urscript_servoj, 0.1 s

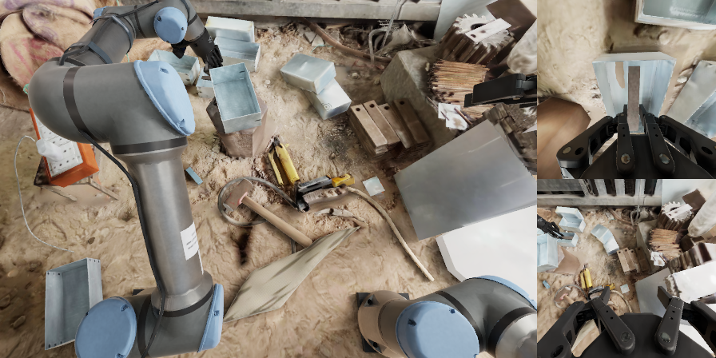R joints -73 -53 -113 -75 82 15, 372 -365 429, 49 1 -87, 0 -100 -1, 87. L joints -82 -142 -55 -81 70 -78, 796 188 66, -9 -36 -93, 100 -7 -7, 25. Camera 85 9 754, 40 0 -92, 1 -100 0
servoj([-1.2663, -0.9234, -1.9781, -1.3136, 1.4332, 0.2538]) # right
rq_move(0) # right
servoj([-1.4349, -2.4774, -0.9656, -1.4211, 1.2265, -1.3607]) # left
rq_move(183) # left

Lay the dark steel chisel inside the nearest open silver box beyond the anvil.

servoj([-1.4338, -2.4851, -0.9769, -1.4043, 1.2270, -1.3599]) # left
rq_move(255) # left
